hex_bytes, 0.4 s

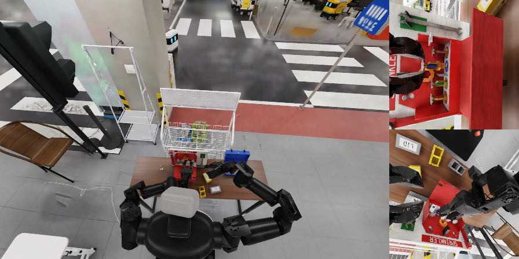R 98 1046 441, -52 82 24, -36 -46 81, 28. L -39 1139 548, 6 48 88, -100 2 6, 27. Camera 1357, 1 79 62, 100 -1 0

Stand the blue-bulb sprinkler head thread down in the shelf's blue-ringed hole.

800800800800800800B327F47FA80580F7FE804FF5
